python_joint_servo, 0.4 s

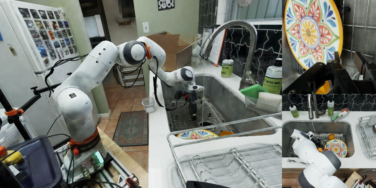R joints -1 54 -11 -80 -24 106 48, 577 -227 96, -48 -45 -76, 55 52 -65, 33. Camera -93 -593 659, 55 71 -43, 74 -66 -14
arm.servo_j([-0.021, 0.937, -0.195, -1.401, -0.413, 1.851, 0.841])
arm.gripper.move(0.033)

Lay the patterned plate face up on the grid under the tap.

arm.servo_j([-0.037, 0.910, -0.203, -1.479, -0.406, 1.904, 0.856])
arm.gripper.move(0.032)
